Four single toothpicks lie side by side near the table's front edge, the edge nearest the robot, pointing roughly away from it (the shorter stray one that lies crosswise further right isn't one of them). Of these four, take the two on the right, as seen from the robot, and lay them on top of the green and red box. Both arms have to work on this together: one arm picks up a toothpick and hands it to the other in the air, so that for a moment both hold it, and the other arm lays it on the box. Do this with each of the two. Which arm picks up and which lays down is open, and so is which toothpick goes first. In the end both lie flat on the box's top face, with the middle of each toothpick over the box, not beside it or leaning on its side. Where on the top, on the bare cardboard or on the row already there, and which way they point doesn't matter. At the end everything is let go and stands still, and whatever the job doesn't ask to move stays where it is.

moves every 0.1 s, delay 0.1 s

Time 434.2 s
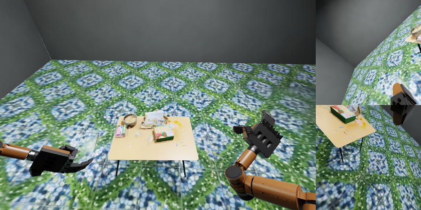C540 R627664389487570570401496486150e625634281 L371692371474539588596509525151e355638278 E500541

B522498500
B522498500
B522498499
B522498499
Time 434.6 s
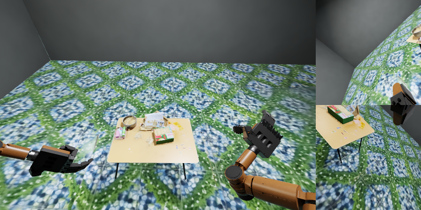C540 R625661390486570570401496484150e625631283 L370688368472539588596509527151e355635275 E500541

B522498499
B522498499
B522498500
B522498500
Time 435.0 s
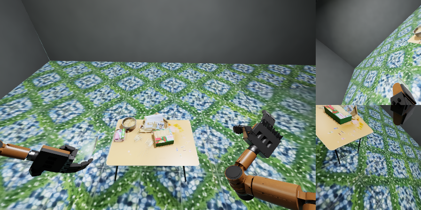C540 R630664394485570570401496484150e631634287 L375691370471539587596509527151e361638277 E500541

B522498499
B522499499
B522499499
B522499500
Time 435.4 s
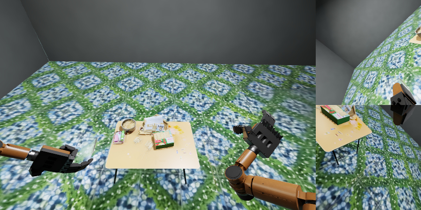C541 R629663391486570570401496484150e630633284 L374691368472539588596509527151e360637275 E500541

B522498499
B522498499
B522498499
B522498499
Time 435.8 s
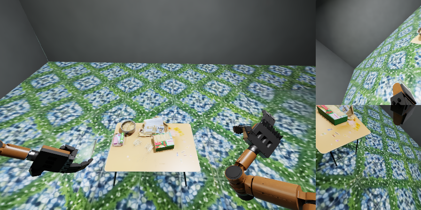C541 R626661390485570570401496484150e627632282 L371689367472539588596509527151e357635273 E500541

B522498499
B522498499
B522498499
B517498500
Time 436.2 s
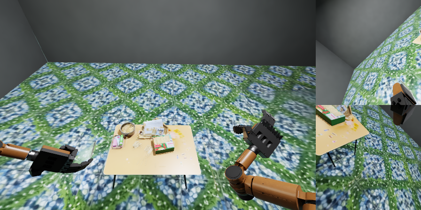C541 R628662391486570570401496485150e627632283 L373690371473539588596509526151e357636278 E500541

B512498500
B507499500
hold
hold
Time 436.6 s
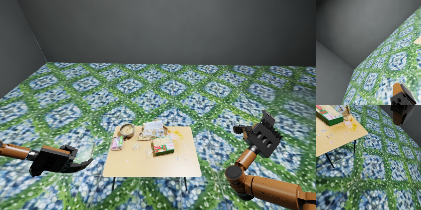C541 R629662393486570570401496484150e629632285 L374689369472539588596509527151e360636276 E500541

hold
R495500505497499501460 L514498511501497498460
R490499510494498501460 L527496522503494495460
R486498513494496502460 L537493526503493493460
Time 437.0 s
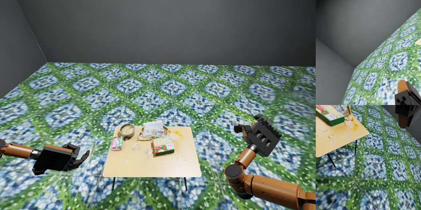C541 R627662394485573567402494483110e630632285 L378689373470539587595507530112e363636277 E500541

R483498513493495502460 L541492527502492492460
R479496513492494501460 L546488528502491490460
R475495513491493501460 L550486527502490489462
R471495511491491501493 L554484525501489487500
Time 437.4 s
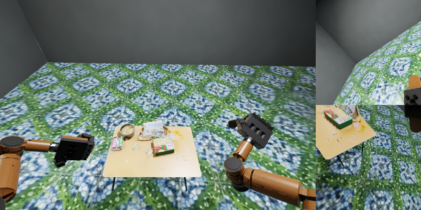C541 R619661400478580556403490476032e631631287 L396685384463540584590493543032e378636281 E500541

R468494510491490501495 L557482523499488485500
R465493507491489499500 L560479519497488483500e537492500
R462491505491487499500e506496510 L561477515496488482500e532492497
R459490502491485498500e507496509 L562477510494489482500
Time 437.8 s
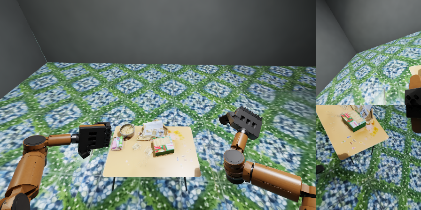C541 R607659403472587541407487465025e631631289 L417678393459550576579477557033e394634283 E500541

R457488500492484496500 L562477506493489481500
R457488495492483496500 L562477500491489480500
R455487491493481495500 L561478495488490480500e508497485
R456486487494480494500 L559480489487491481500e496502484
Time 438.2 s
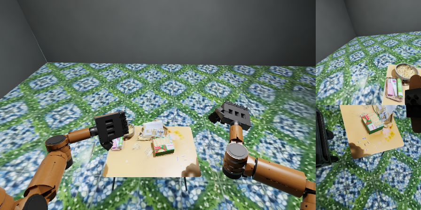C540 R582653401470594519419486443025e628628292 L442666396466573560556465575033e405627280 E500541

R457485484495480494500 L558482484487492482500
R458485481496480493500 L554484479486492483500
R459484479497480493500 L552486477484493483500e495501490
R462484476498480493500 L549488473484494485500e493502493
